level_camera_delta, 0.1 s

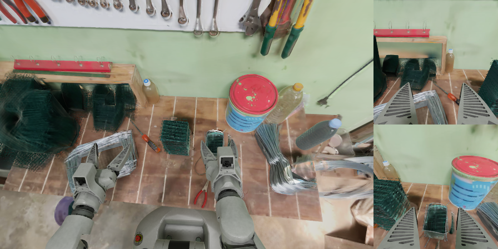R 70 681 211, -2 62 78, 100 0 2, 97. L -317 675 207, 1 44 90, 100 1 -2, 119. Base. Camera 857, -6 92 39, 100 6 0

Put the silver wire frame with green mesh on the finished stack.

done
